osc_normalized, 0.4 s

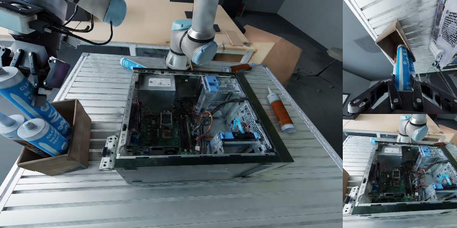R 524 -394 248, 71 -21 -67, 28 96 0, 48. Camera 737 -123 486, -60 11 -80, 5 99 10

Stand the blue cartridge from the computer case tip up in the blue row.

[0.010, 0.008, -0.140, 0.000, 0.000, 0.000, 0.17]
